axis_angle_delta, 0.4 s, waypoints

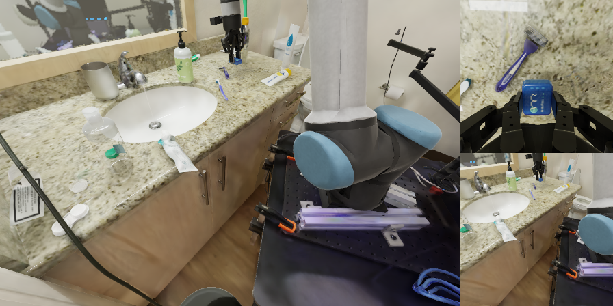R 408 -532 72, -18 10 -98, -50 -87 0, 36. Camera 302 347 358, 8 -70 -71, -99 -16 4

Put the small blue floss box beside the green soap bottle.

position: 1.8 0.5 1.1; rotation: 0.02 0.01 -1.00 21.1; gripper: 0.0
